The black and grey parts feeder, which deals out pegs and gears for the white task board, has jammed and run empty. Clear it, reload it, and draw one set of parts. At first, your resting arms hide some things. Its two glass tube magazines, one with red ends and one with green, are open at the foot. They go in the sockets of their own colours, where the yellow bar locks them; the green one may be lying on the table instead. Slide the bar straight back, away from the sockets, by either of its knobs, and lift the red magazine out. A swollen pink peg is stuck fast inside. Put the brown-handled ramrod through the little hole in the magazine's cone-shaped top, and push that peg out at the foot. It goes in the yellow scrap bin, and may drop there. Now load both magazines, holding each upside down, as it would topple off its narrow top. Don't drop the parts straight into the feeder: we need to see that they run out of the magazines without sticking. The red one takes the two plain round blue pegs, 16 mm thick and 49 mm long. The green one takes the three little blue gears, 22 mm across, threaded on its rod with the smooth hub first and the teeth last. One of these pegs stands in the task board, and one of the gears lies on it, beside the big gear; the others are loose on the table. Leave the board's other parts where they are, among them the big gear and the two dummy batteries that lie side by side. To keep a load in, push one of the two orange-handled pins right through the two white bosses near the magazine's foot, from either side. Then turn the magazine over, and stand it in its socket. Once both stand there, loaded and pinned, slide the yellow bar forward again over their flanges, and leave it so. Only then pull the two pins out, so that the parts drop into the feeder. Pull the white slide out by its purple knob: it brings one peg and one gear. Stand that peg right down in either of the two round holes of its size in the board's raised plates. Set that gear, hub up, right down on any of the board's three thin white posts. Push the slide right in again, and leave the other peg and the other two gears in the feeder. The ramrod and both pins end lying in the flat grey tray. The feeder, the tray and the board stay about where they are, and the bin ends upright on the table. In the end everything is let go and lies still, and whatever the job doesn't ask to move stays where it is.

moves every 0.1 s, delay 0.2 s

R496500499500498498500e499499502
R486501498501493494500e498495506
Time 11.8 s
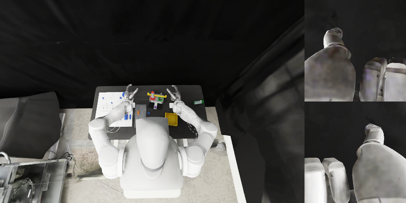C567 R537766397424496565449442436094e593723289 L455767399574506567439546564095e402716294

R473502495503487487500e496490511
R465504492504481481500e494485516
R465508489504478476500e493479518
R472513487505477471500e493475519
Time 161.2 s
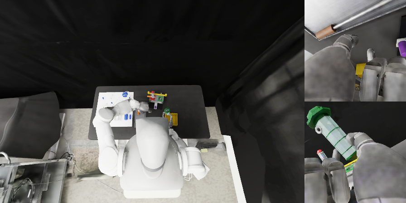C567 R531771337520437575591483461027e578752229 L479801349509600498597491524030e415700308

L462507506505514508500e506494503
L479503504503508505500e503496502
L493500502501503502500e501498501
L499500500
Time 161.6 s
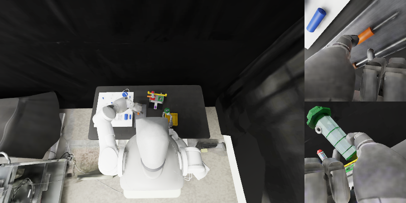C567 R531771337520437575591483461027e578752229 L460806352496600507600504501030e417697310

hold
hold
hold
L501504499500500500487
L501508499500499500487
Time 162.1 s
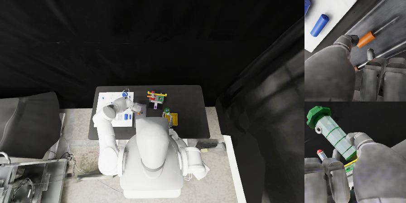C567 R531771337520437575591483461027e578752229 L458806352495600508600505499030e418697310

L502510500500499500494
L502509500
L502508499e511503503
L501504500e510499504
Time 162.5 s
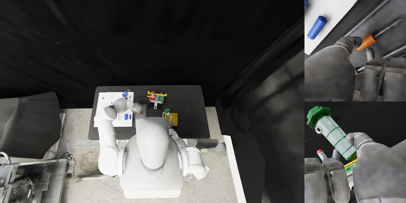C567 R531771337520437575591483461027e578752229 L459809352495600508600505500019e419699310

L502503501
L501504501
L500503500
hold
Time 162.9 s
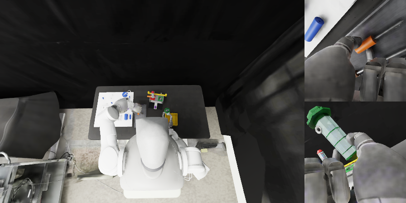C567 R531771337520437575591483461027e578752229 L459812352495600508600505500019e422700311

L500500500500500500481
L500500500500500500481
L500500500500499500489
L500500500500499500489
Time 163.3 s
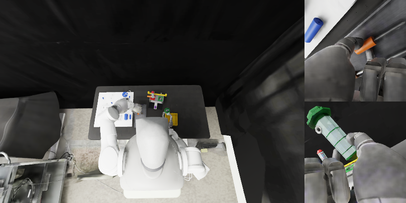C567 R531771337520437575591483461027e578752229 L459812352495600508600505500013e422701311

L500500500500500500489
L500494500
L500488500
L499486501
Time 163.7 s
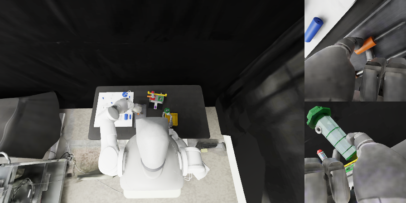C567 R531771337520437575591483461027e578752229 L459812352495600508600505500013e422700311

L499488501e502485503
L500494501e504491503
L502498501
hold
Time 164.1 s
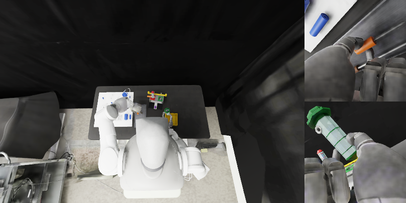C567 R531771337520437575591483461027e578752229 L459807352495600508600505500013e421695312

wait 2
L503497499500500499490e499498500
L513489496500501496490e497492500
L525477492500502493490e494483500
L536465488501503490490e492476500
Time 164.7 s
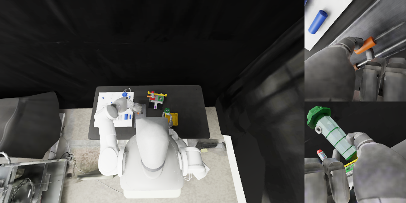C567 R531771337520437575591483461027e578752229 L461805351496600508600504500013e421693312

L544454483502505488490e490470498
L549445477502507486490e489467496
L550439471503508485490e488466494
L549436465503509485490e488466492
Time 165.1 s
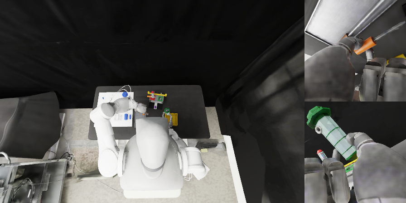C567 R531771337520437575591483461027e578752229 L478789344513599508599487493013e418683311

L544437461503509486490e489468490
L536442461503509488490e490471489
L527451464503508490490e491476490
L519463470503507493490e493483491
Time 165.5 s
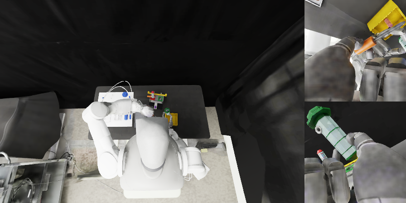C567 R531771337520437575591483461027e578752229 L498763327535593508592467479013e413670308

L511478481502504496490e496490495
L504492494e499496498
hold
hold
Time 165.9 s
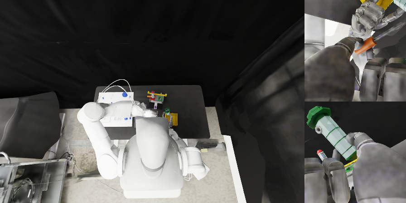C567 R531771337520437575591483461027e578752229 L505750317544589508587460471013e411663305

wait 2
R484487506503495500490e500502508
R456461513507486501490e501504522
R452455513508484501490e501504524
R478477506504492500490e501502512
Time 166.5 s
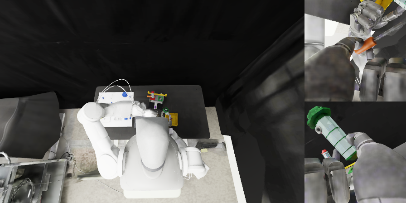C567 R525767338516435574593485467027e578752231 L505750317544589508587460471013e411663305

R496495501
hold
hold
hold
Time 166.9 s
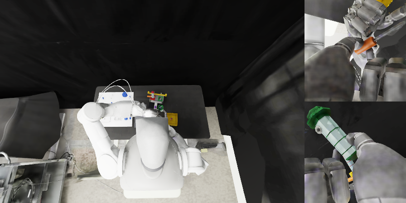C567 R516758341508431572596487476027e579753236 L505750317544589508587460471013e411663305

L500500501
L500499503
L500499503499500500490
L500499503
L500500503499499501490
L501500503
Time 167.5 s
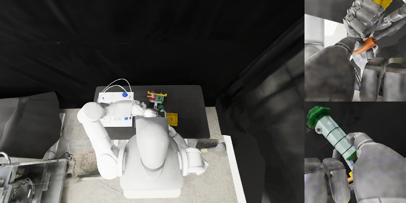C567 R516758341508431572596487476027e579753236 L505749318544589508587460471013e411663305

L501500503e497506500
L500499503e496506500
L499500503499499500490
L500499503
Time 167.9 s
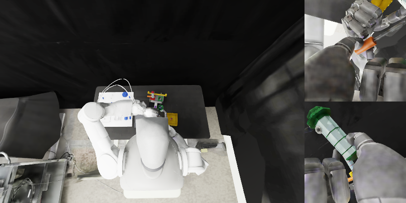C567 R516758341508431572596487476027e579753236 L505749319543590507587460472013e411664305

L500499503
hold
hold
hold
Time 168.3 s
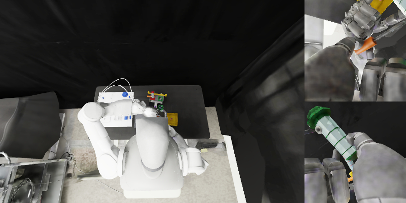C567 R516758341508431572596487476027e579753236 L505749321543590507588460473013e411664306

hold
L501500502
L501500504499501500490
L502500505
L502500506
L502499507
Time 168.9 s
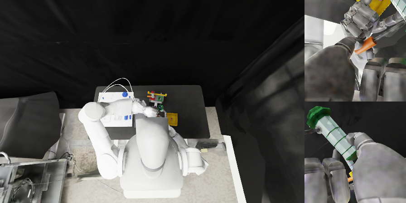C567 R516758341508431572596487476027e579753236 L506749322543590506587460473013e411664306

L502499507
L503499509
L503499510
L503499510
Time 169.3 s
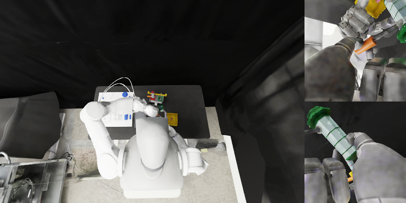C567 R516758341508431572596487476027e579753236 L506748325543590506587460473013e413665307

L503499510
L502500506
L502500506
L502499507
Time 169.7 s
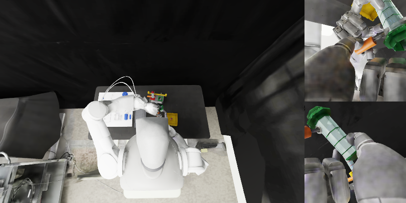C567 R516758341508431572596487476027e579753236 L508748329543590506587460473013e415665308

L502499506
L502499506
L502499506
L502500506
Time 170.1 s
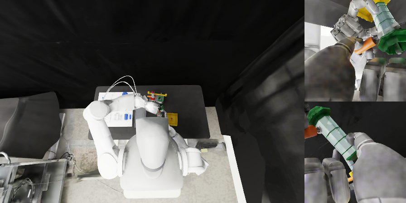C567 R516758341508431572596487476027e579753236 L508747332543590506587460473013e417666309

L501500504
hold
hold
L500500501500500500517
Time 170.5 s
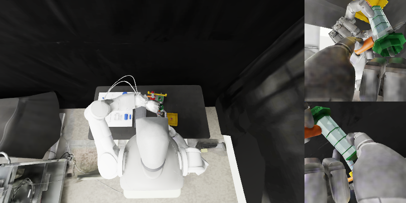C567 R516758341508431572596487476027e579753236 L509747334543590506587460473013e418666309

L500500501500500500517
L500500500500500500513
hold
hold
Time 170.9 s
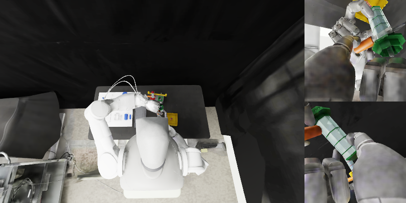C567 R516758341508431572596487476027e579753236 L509747334543590506587460472024e418666309

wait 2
L498495499
L495490497
L493488497
L493489497
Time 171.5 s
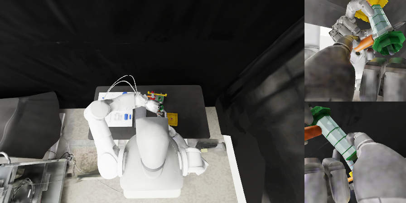C567 R516758341508431572596487476027e579753236 L509746333543590506587460473025e417665309

L496494499e499491496
L499498500e502494499
hold
hold
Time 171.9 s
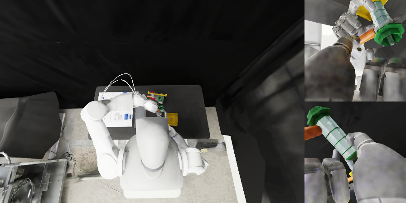C567 R516758341508431572596487476027e579753236 L506743333543590506587460473025e415662307

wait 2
L492487511507496501500e491489492
L478461530520490502500e474472475
L476454533522490502500e471472471
L488474517511495500500e485487484
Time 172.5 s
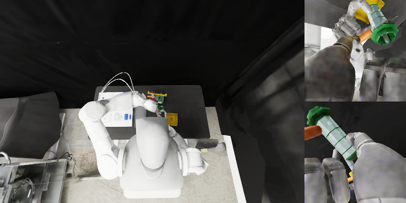C567 R516758341508431572596487476027e579753236 L504738336542589516589463473025e413659305

L497494503
hold
hold
hold
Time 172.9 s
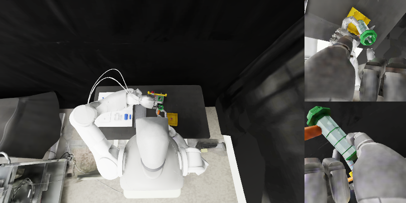C567 R516758341508431572596487476027e579753236 L499729342540586531591468474025e407653299

L501501504500499500500e502501502
L506501516501495500500e505505506
L513501530502490500500e508512511
L519502542502486499500e512519516
L521503552501481497500e515525519
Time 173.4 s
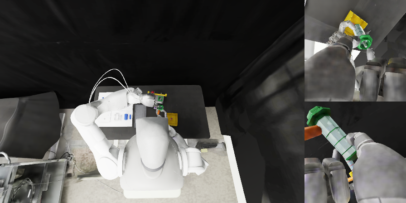C567 R516758341508431572596487476027e579753236 L501729348538586535592468479025e408655300

L522504560500477496500e518532521
L519507564499473495500e521538520
L513513564496470494500e522543518
L504521561493467494500e523547515
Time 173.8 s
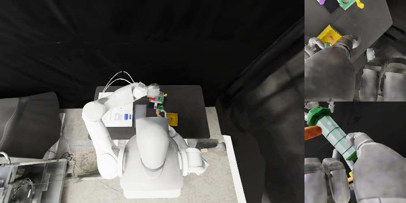C567 R516758341508431572596487476027e579753236 L510729372529583547593464508025e415667308

L493531555489465494500e524549510
L482543545486465495500e524549506
L472556532482465496500e523549501
L467565517480467498500e521546497
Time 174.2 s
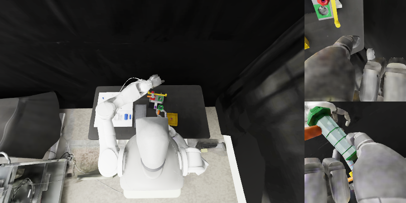C567 R516758341508431572596487476027e579753236 L508739399511587547572460556025e425686313

L465571502479470500500e520542494
L468569490479475501500e517536492
L472561483481479501500e514530492
L480547481485485501500e510521493
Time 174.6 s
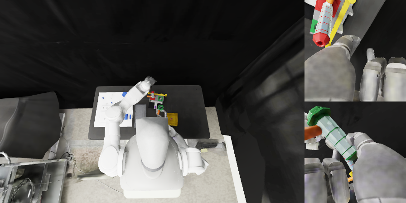C567 R516758341508431572596487476027e579753236 L493766405495598521535482592025e433704312

L489527487491492500500e505512496
L497510494497497500500e502505498
L500502499
hold
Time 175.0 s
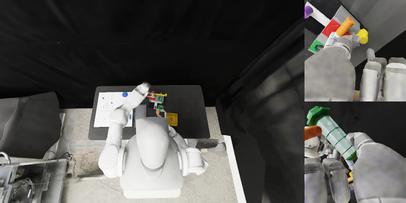C567 R516758341508431572596487476027e579753236 L486782399492600502517499599025e437712310

hold
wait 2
R497500500501499499490e499501502
R487497501502497496490e500501507
R475493502504493493490e501501515
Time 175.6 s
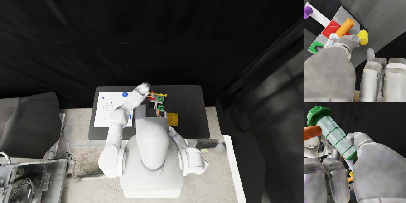C567 R516758341508431572596486476027e579753237 L486782399492600502517499599025e437713310

R465491502507489489490e503501523
R456491500510487484490e504499530
R452492498512486480490e504497534
R451495496515485476490e505494538
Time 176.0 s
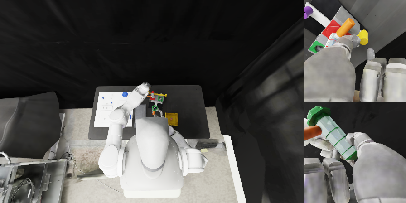C567 R503756341489426566596474487027e580753244 L486782399492600502517500599025e437713310

R453501494518486472490e506491542
R458508495521487469490e507486545
R466515497524488466490e508481547
R478521503526490464490e509476546
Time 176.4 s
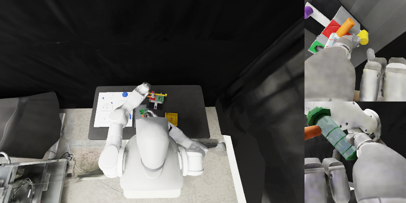C567 R482756338446426541580440497027e582750260 L486782399492600502517499599025e437713310

R491525511529492464490e509472543
R503527519532494463490e509468541
R516526529533496464490e510464537
R528521538534497465490e510461533
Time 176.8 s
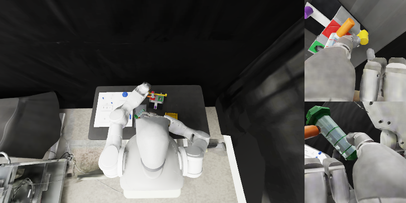C567 R474767339409458505539411475027e586740279 L486782399492600502517499599025e437713310

R537513544535498467490e510460528
R544505549535499469490e510460523
R547497550534499472490e510461518
R548489548532499475490e509463513
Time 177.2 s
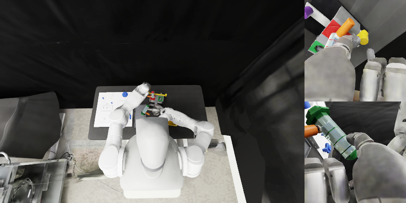C567 R486776354401511493496426433027e590724292 L486782399492600502517499599025e437713310

R547483545529500478490e508465509
R544479540526500480490e508469506
R537479533522499483490e506474503
R530481526517499487490e505479502
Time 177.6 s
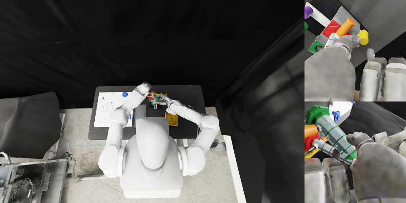C567 R506772373412548506477469408027e594709297 L486782399492600502517499599025e437713310

R522484518512499491490e504485501
R513490511507500495490e502491500
R505495505503500498490e501497500
hold
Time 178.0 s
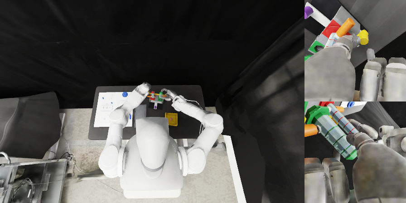C567 R518766383422560517475494403027e596701298 L486782399492600502517499599025e437713310

hold
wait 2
R499505500
R499510500
R498511499
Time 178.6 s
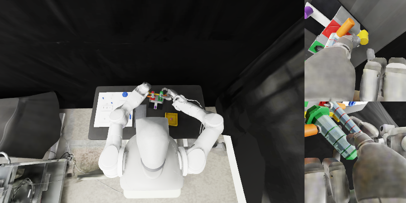C567 R519765384423561518475496403027e596700298 L486782399492600502517499599025e437713310

R498510499500500501490
R498509500
R499508500
R499506500
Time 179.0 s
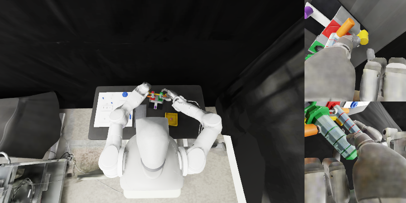C567 R518770383423561518475496403027e594703298 L486782399492600502517499599025e437713310

R499506500500500501490
R498505500
R499503500
R499502500
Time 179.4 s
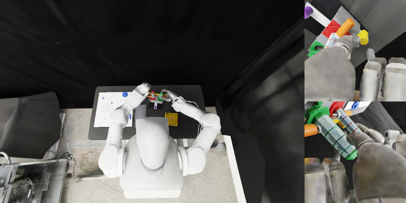C567 R518773384422560518475496403027e593704299 L486782399492600502517499599025e437713310

R499503500
R499504500
R499503500
R499502500
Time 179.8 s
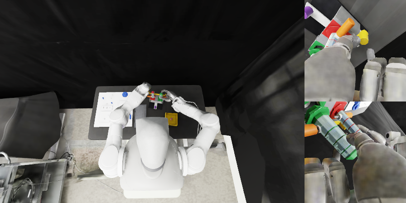C567 R518774384422560518475496403027e593705299 L486782399492600502517499599025e437713310

R499502500
R499503500
R499503500
R500503500
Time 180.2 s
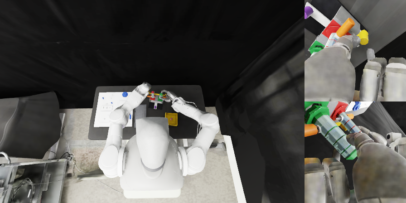C567 R518775383422560518475496403027e592706299 L486782399492600502517499599025e437713310

R500503500
R499503500500501500490
R499503500
R500503500500504500490
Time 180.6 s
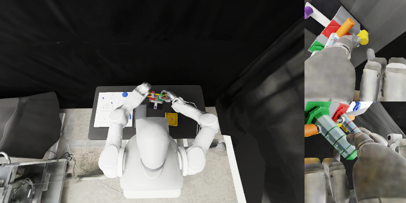C567 R518777383422560518475496403027e592707299 L486782399492600502517499599025e437713310

R500503500501508501490
R500502500500506501490
hold
hold
